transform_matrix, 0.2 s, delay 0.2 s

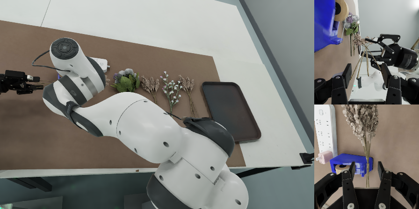R 478 120 123, 34 4 -94, -93 -11 -34, 51. L 459 255 125, 11 -99 0, -6 0 100, 56. Camera -36 -5 851, 49 -27 -82, -8 -96 27
right matrix: 0.119 -0.934 0.338 0.478 -0.993 -0.111 0.043 0.120 -0.003 -0.341 -0.940 0.123; gripper: 0.051
left matrix: 0.992 -0.060 0.114 0.459 0.114 -0.002 -0.993 0.255 0.060 0.998 0.005 0.125; gripper: 0.056

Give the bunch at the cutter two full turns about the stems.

right matrix: 0.108 -0.851 0.515 0.476 -0.994 -0.092 0.056 0.115 0.000 -0.518 -0.856 0.127
left matrix: 0.638 0.761 0.112 0.459 0.071 0.087 -0.994 0.257 -0.766 0.642 0.002 0.127; gripper: 0.040
